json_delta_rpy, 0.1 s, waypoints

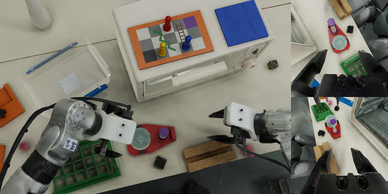R 233 -166 69, 24 76 -60, 94 -34 -6, 44. L 253 42 81, -23 -49 -84, -89 46 -3, 76. Camera 142 16 819, 25 -5 -97, -21 -98 0

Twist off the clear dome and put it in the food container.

{"right": {"position": {"x": 5.7, "y": 37.4, "z": -15.1}, "rotation": {"roll": 3.6, "pitch": -2.5, "yaw": 10.7}}, "left": {"position": {"x": 4.0, "y": -23.0, "z": -12.7}, "rotation": {"roll": 2.8, "pitch": 0.7, "yaw": -11.8}}}
